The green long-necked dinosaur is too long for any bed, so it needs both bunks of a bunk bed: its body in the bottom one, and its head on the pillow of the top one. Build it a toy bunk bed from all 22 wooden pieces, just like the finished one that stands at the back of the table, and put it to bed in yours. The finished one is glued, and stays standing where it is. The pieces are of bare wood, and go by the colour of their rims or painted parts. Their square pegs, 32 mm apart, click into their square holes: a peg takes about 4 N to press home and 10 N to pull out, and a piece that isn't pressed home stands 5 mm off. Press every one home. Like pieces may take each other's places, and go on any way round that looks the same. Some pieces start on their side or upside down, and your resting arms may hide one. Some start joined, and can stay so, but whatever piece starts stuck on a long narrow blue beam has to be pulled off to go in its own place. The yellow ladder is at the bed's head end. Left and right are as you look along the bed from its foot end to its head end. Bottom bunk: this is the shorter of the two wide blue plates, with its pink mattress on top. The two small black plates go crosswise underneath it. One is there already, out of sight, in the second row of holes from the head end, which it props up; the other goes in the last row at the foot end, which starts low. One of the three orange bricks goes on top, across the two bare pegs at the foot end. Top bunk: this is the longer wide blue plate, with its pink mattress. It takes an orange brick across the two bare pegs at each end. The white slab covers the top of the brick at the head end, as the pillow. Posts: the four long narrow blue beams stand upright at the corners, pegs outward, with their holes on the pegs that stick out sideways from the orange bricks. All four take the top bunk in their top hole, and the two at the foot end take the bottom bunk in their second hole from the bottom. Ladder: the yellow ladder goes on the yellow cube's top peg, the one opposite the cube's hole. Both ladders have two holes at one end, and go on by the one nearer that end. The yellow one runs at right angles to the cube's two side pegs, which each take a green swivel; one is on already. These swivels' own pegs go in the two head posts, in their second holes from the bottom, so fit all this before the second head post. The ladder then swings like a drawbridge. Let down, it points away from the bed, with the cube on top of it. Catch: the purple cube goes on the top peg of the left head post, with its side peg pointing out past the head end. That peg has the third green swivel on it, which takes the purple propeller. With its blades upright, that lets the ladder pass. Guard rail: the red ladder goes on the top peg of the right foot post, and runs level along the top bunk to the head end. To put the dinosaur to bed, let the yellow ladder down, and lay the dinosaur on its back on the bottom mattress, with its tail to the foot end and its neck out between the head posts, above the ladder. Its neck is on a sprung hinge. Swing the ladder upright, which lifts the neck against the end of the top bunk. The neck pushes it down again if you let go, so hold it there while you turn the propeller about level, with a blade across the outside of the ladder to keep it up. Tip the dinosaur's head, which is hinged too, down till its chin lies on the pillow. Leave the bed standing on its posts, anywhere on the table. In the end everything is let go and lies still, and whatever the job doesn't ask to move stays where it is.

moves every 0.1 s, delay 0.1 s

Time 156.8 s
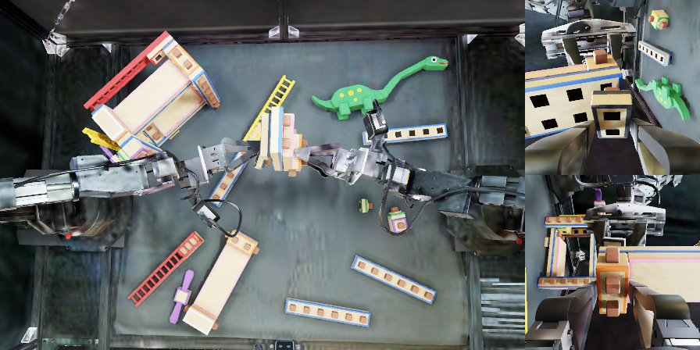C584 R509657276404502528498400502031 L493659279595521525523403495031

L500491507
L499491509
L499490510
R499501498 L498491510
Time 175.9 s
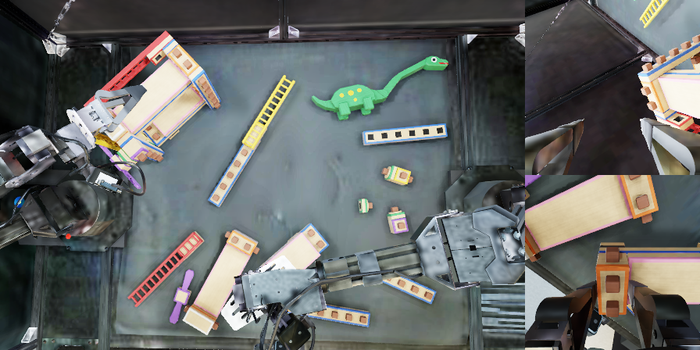C584 R493687209499598479574515566031 L443640299571539559554416491053

R515509503506477492490
R515510503505477492490
R516511503505477491490
R513515504504483493490
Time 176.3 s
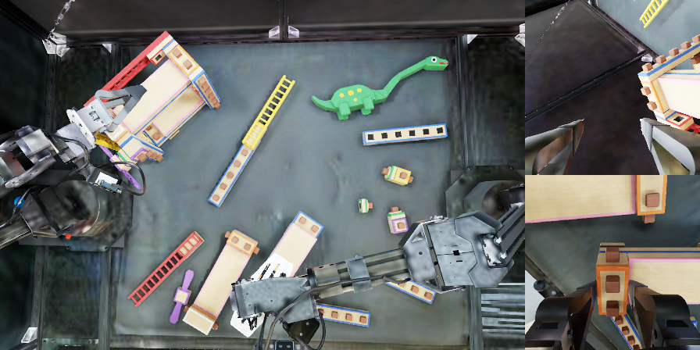C584 R497691210513598487551505586031 L443640299571539559554416491053

R510517503503490495490
R507516503502494496490
R508517503502495496490
R508513503501496496490
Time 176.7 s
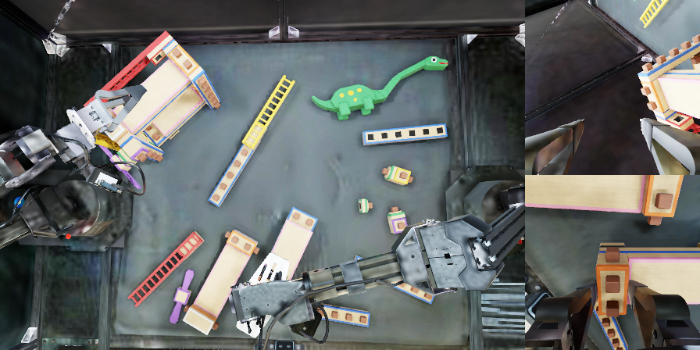C584 R498695210516598489543503590031 L443640299571539559554416491053

R508512503501497497490
R507513503501498497490
R507513503501498497490
R507513503501498497490
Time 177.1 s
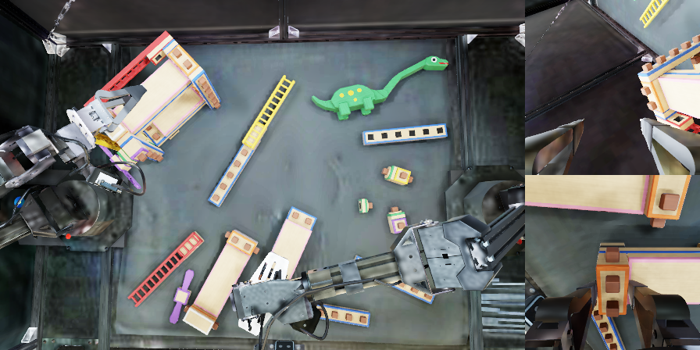C584 R498697210516598489542503591031 L443640299571539559554416491053

R507512503501498497490
R507509503502498497490
R507506503502498497490
R508505503502498497490
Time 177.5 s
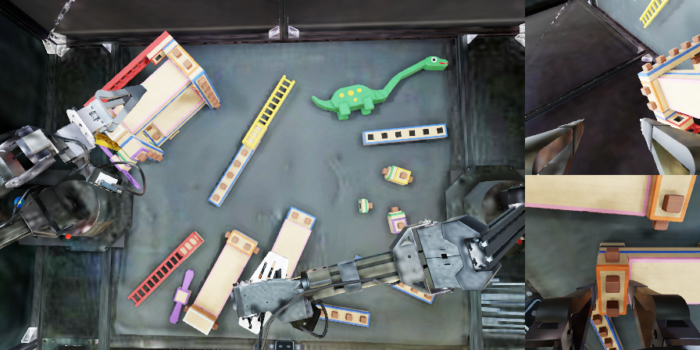C584 R498699210516598490542503591031 L443640299571539559554416491053

R507504503501499497490
R507505503501499497490
R506504502501499497490
R504502502
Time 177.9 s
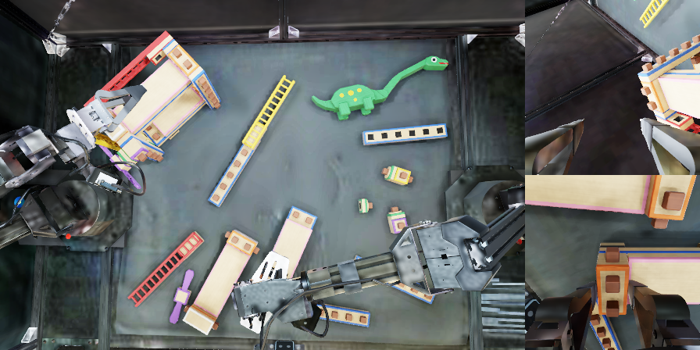C584 R499700210518598490541501591031 L443640299571539559554416491053

R503501502
R501501501
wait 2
R501501501500500500524
R501501501500500500524
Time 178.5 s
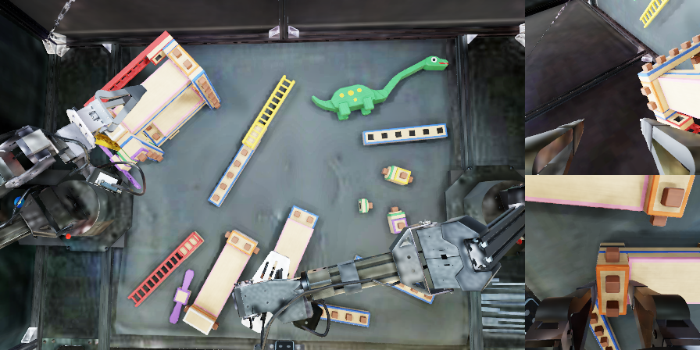C584 R500700210519598491541500591033 L443640299571539559554416491053

R500500501500500500520
R498498500
R498498500
R497498500
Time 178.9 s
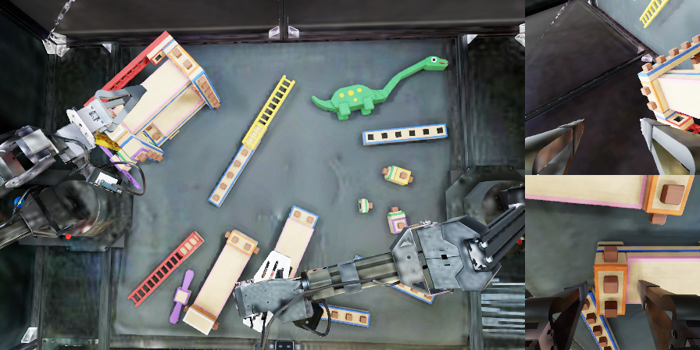C584 R500701211520598491541500591053 L443640299571539559554416491053

R498499500
R496489501
R494480502
R495477506501505500500
R498478510502511499500
R502486514504517499500
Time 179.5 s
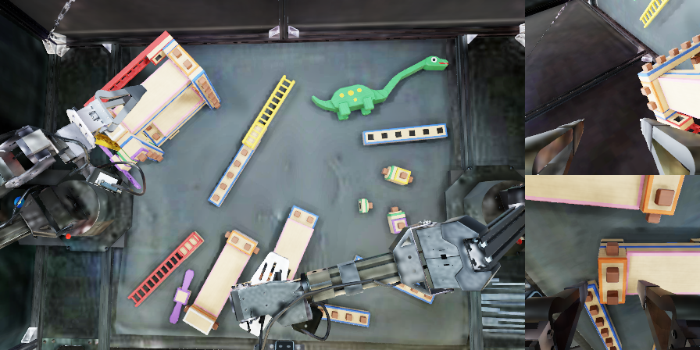C584 R499694211520598492544499590053 L443640299571539559554416491053

R504491516504520499500
R506491516504522499500
R507492516505522499500
R508493516505522499500
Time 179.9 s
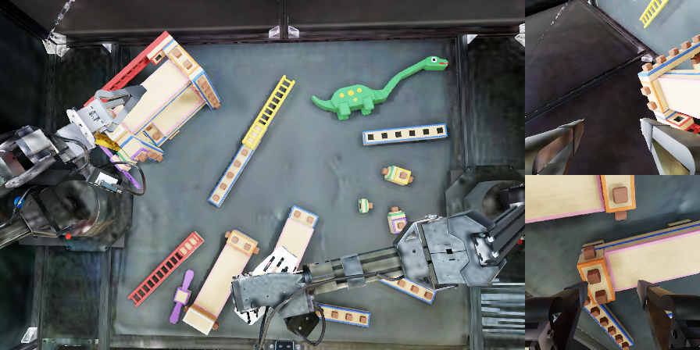C584 R501693216520598493565492575053 L443640299571539559554416491053

R509494515505522499500
R509494516505522500500
R509494516505522500500
R510494515505522500500
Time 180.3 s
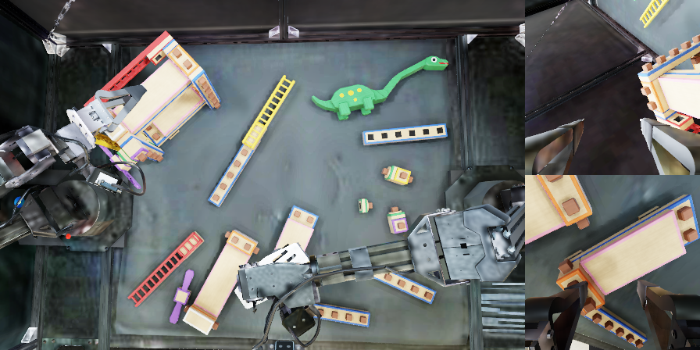C584 R504692221520598494583486555053 L443640299571539559554416491053

R511495516505523499500
R512495515504522499500
R512496516504522499500
R512496515505522500500
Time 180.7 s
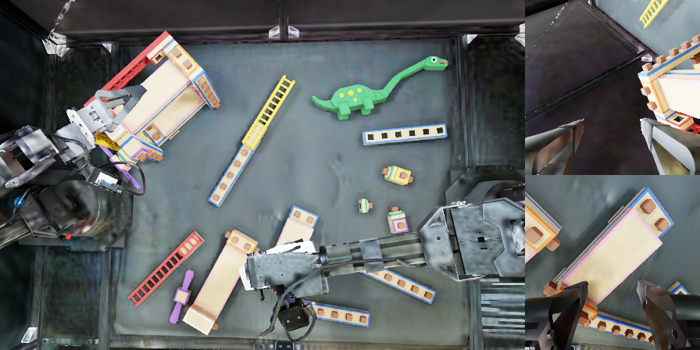C584 R508692225520598495593482533053 L443640299571539559554416491053

R512496515505522499500
R513497514505522499500
R514497514505522499500
R514497514505522500500
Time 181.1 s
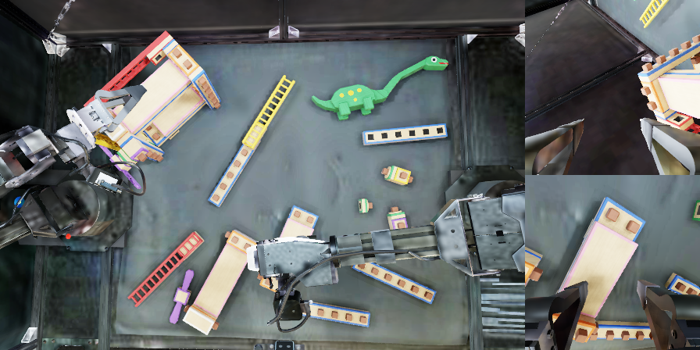C584 R513691230521598496598479502053 L443640299571539559554416491053

R514497514505522500500
R515498514505522499500
R516499515505522499500
R516499514506522500500
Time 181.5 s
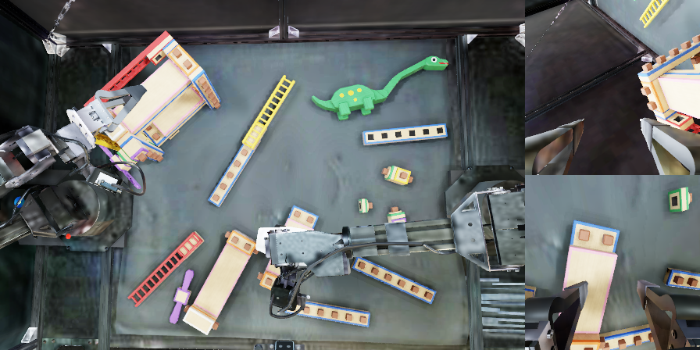C584 R517691234521598497595479478053 L443640299571539559554416491053

R515499513506522500500
R516500513505522500500
R517501514505522499500
R517500514505522500500
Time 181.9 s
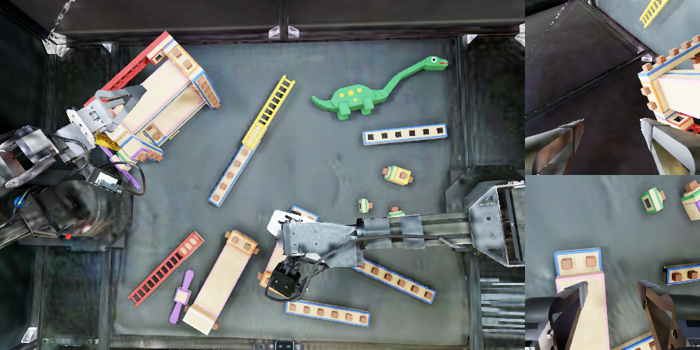C584 R523691239522598499584481449053 L443640299571539559554416491053

R518501513505522499500
R518501512506522500500
R518502512506522499500
R518502511506521500500
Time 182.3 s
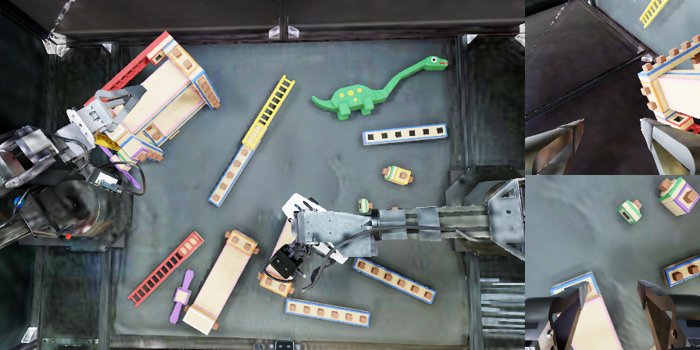C584 R528691242522597500569484429053 L443640299571539559554416491053

R519503512506522500500
R519503512506522500500
R520503511506522499500
R521504510505521499500
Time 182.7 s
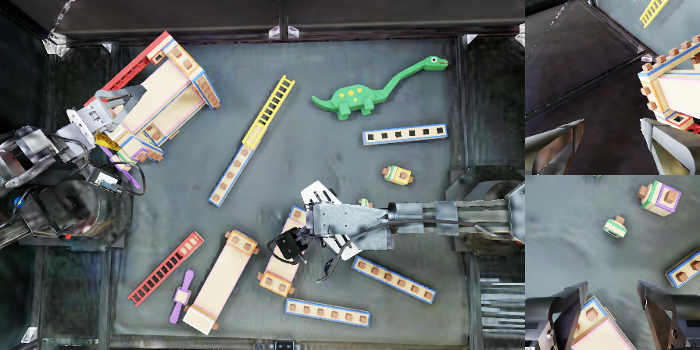C584 R535692246523597502545491411053 L443640299571539559554416491053

R521504511506521499500
R521505511506522500500
R520505510506521500500
R514504507504514500500
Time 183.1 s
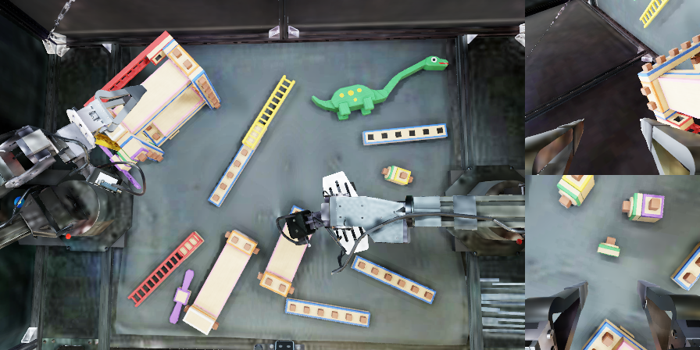C584 R542693249524597502520497402053 L443640299571539559554416491053

R511507505502509499500
R508511503502506499500
R508512503502506499500
R507510503501505500500
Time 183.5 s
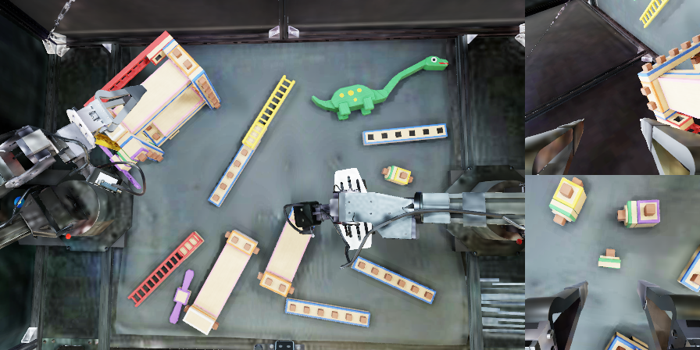C584 R545694250525597503512499401053 L443640299571539559554416491053

R507509503501505500500
R506509503501505500500
R506509503502505500500
R505508503501504500500
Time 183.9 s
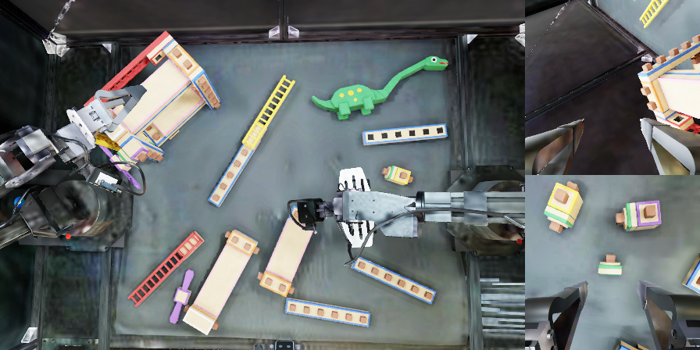C584 R547697250525597502507501400053 L443640299571539559554416491053

R504506502
R503504502
R502503502
R502503501
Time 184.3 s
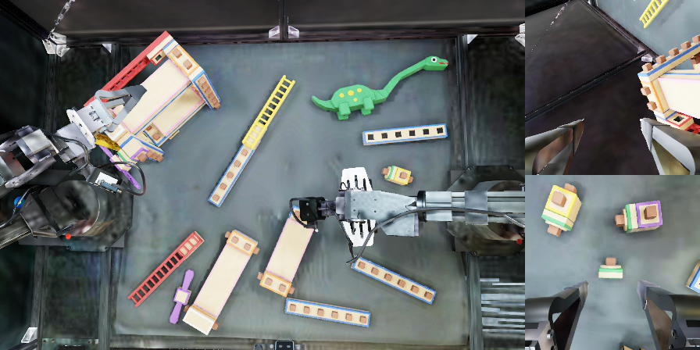C584 R548698251525597502506501400053 L443640299571539559554416491053

R501502501
hold
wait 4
R503511500
R505520500
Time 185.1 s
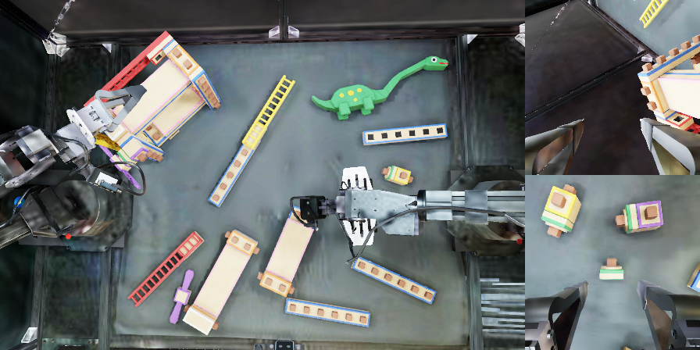C584 R548699251524597502505501400053 L443640299571539559554416491053

R505519500
R505518500501501499500
R504516500
R505517500
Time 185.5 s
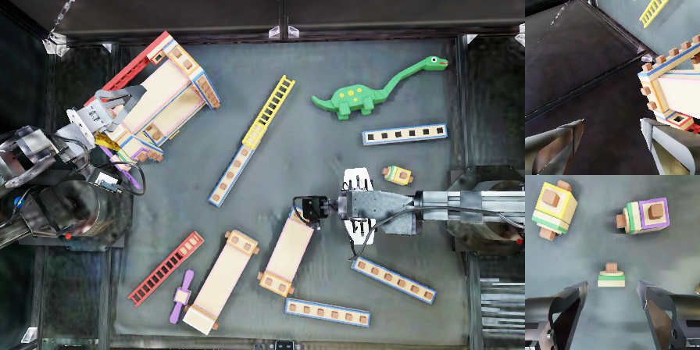C584 R549705251524597503503502400053 L443640299571539559554416491053

R505515500
R504511500
R503510500
R503510500
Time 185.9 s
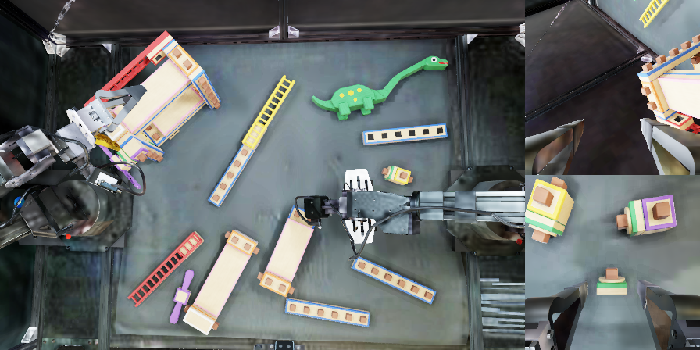C584 R550708251524597503503502400053 L443640299571539559554416491053

R503511500
R504511500
R503508500
R502505499
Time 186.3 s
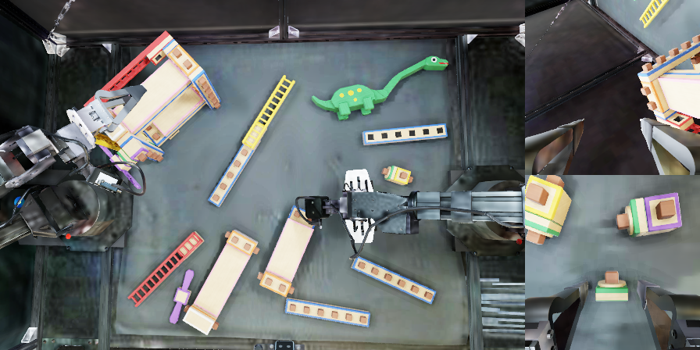C584 R551711251524597503503502400053 L443640299571539559554416491053

R501503499
R501502500
R501502500
R501502500
R501502500500500499460
R501501500500500499460
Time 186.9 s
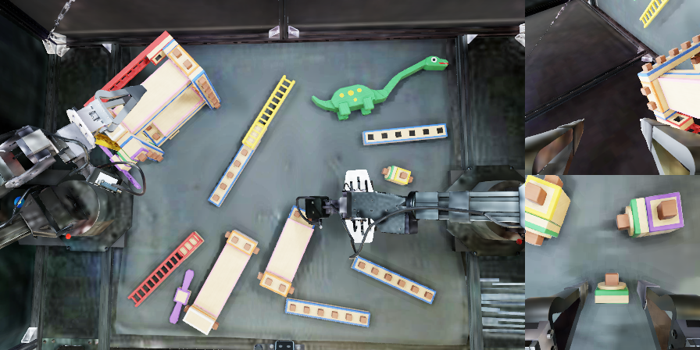C584 R551712251525597503503502400041 L443640299571539559554416491053

R500500500500500499460
R500500500500500500471
R500500500500500500471
R500500500500500500471
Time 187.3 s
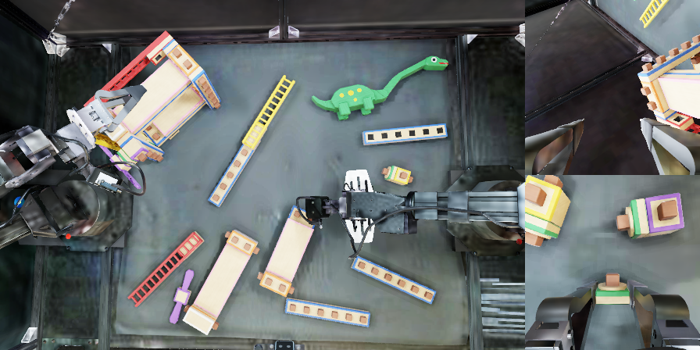C584 R551712251525597503503502400031 L443640299571539559554416491053

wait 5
R499490500 L504503500493498497500
R499480500 L507506499485497495500
R497468501500497501490 L510506499480495493500
R494461503500495503490 L512504499479494492500
R491468508502488505490 L512503500479493493500
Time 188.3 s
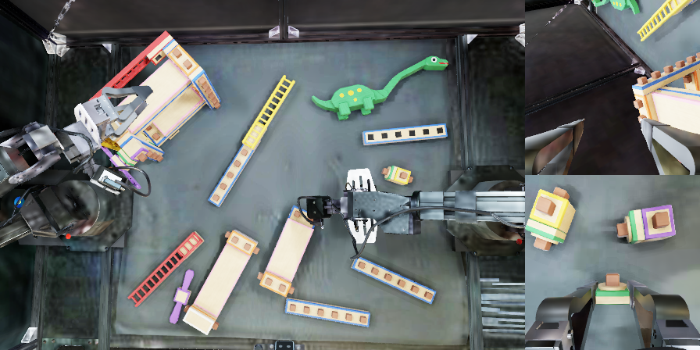C584 R552706252527596503505502400031 L445643298571545554549413508053

R489478513503481506490 L512504499479494493500
R487487514504478506490 L512503498479494493500
R486490514504477505490 L513503498478493493500
R484491513504476505490 L512503498478492494500
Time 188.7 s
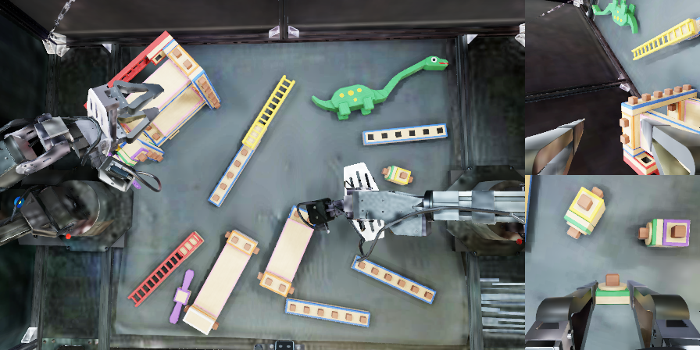C584 R550700256522597511525505403030 L449646297571553547541415534053

R484491512504476505490 L512502498479492494500
R483490511505476505490 L512502498479492494500
R482489511505476505490 L513501497479492494500
R482489510506476504490 L513501497480492494500
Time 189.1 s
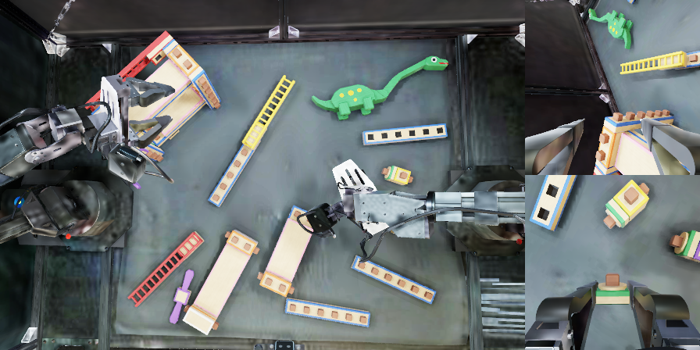C584 R546699262514597522554511417030 L454650296570561537530427562053

R482488510506476504490 L513500497480492494500
R482488510506476504490 L513500497480492495500
R481487509506476503490 L512500497479491495500
R481487509506476503490 L512499497479491496500
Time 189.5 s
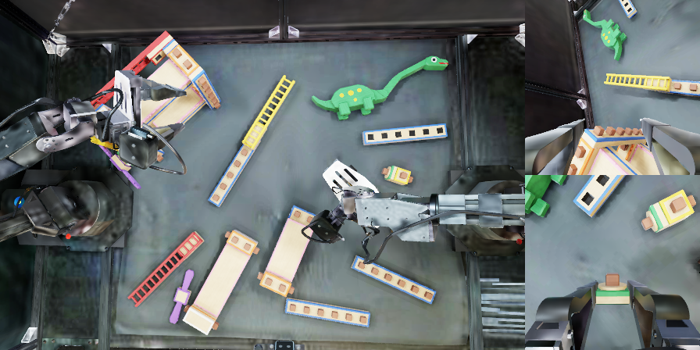C584 R542697267505595531575517436030 L459653294570565528519445581053

R481487509507476503490 L513499496479491496500
R479486508507476503490 L513498496480491496500
R479486508507476503490 L513498495480491496500
R479486507507476503490 L513497496480491496500
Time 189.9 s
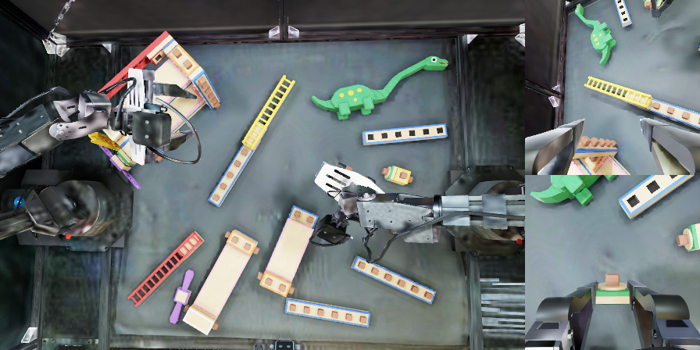C584 R537694270496593537588521458030 L463655292570569519509465593053

R478485507507477503490 L513497496480491497500
R478484507508477503490 L513497496480491497500
R478485506508477502490 L514496496481491497500
R477483506509477503490 L514496496481491498500
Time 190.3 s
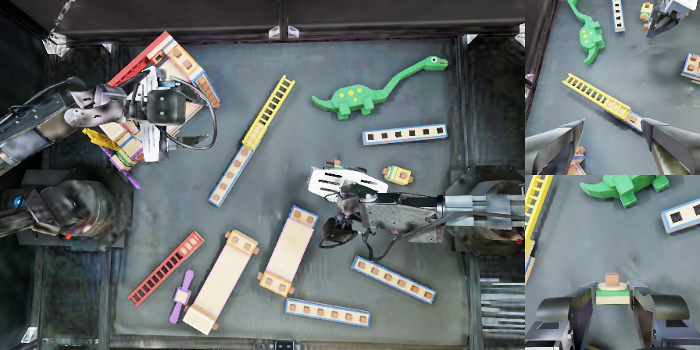C584 R530691274482589542596524489030 L468657290569572507496494600053

R477483506509477503490 L514495496481491498500
R477482506509478503490 L514495495481491498500
R478482505509478502490 L514494494481492498500
R478482505510478502490 L513494495480492499500
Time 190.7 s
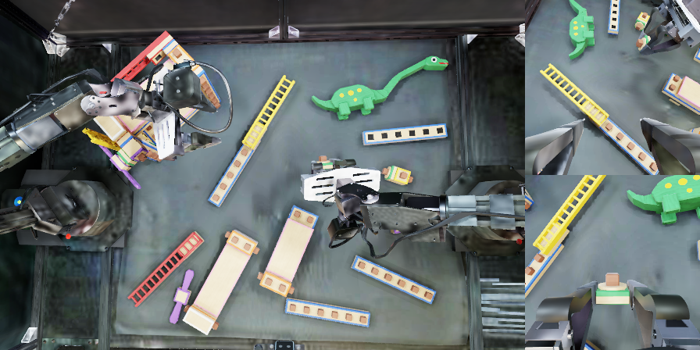C584 R524688275471585544596525515030 L472659288569572498485517597053

R478481506511478503490 L513494495480492499500
R478480505511479503490 L513494496481491499500
R479480504511479502490 L514493496481491499500
R480480503511479502490 L514492495481492499500
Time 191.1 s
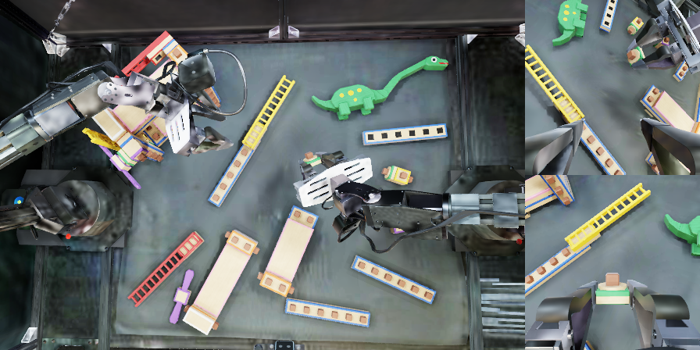C584 R516683277457579544586521546030 L478660285569571486472544585053

R480480502511479502490 L514492495481492500500
R480479502512480502490 L514491496481492500500
R480479501513480502490 L514491496482492500500
R480478500513479503490 L514490496482493500500
